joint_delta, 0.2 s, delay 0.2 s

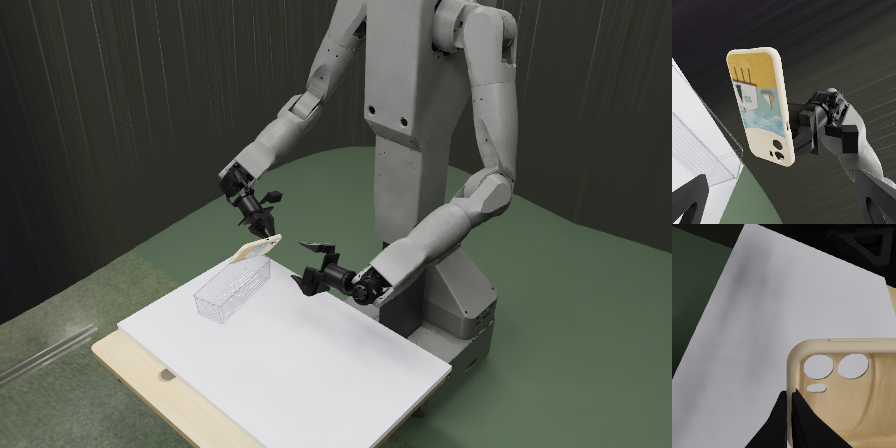R joints -10 -24 21 83 12 15 69, 538 -76 204, 7 84 -53, 93 13 33, 3. L joints 18 23 -23 -63 49 45 69, 602 98 258, 13 -99 1, -45 -5 89, 89. Torso joints -170. Base. Camera 1543 1090 1305, -61 -56 -56, -68 74 0

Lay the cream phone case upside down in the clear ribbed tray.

R466461536529596395535497 L505507485501523490489501 B500500500
